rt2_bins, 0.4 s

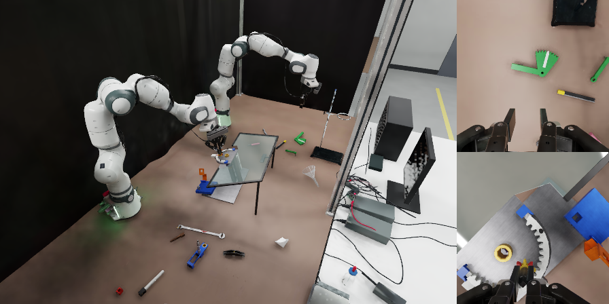R 315 -57 221, 26 3 -97, -57 -80 -17, 12. L 597 636 284, -5 1 -100, 4 -100 -1, 34. Camera 954 -1103 1122, -39 70 -60, 88 48 0

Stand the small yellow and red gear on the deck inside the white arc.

0 128 128 128 128 128 128 254 128 128 128 128 128 128 159
